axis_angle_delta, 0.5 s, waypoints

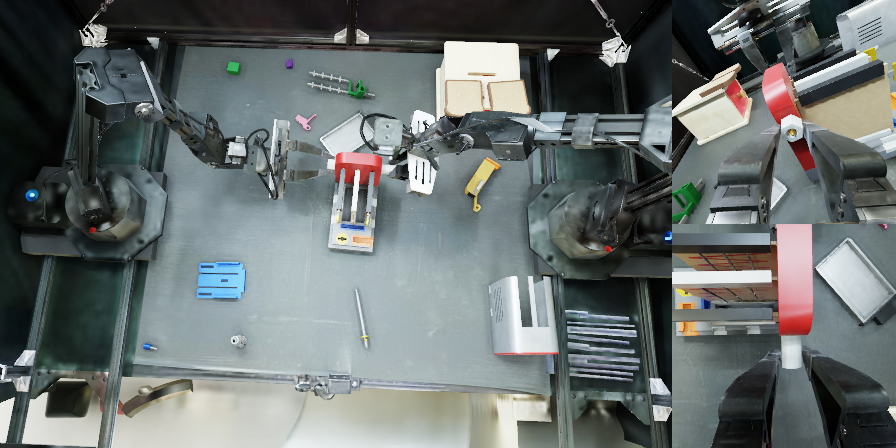R 88 -88 103, 3 50 -87, 100 -6 0, 17. L 96 36 98, -7 -100 -1, -93 7 -37, 18. Camera -277 1 1035, 26 2 -97, 4 -100 -1

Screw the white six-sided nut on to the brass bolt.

right rotation: -0.16 0.54 -0.82 0.8; gripper: 0.0
left position: 0.2 0.0 0.1; rotation: -0.08 -1.00 0.02 15.9; gripper: 0.0
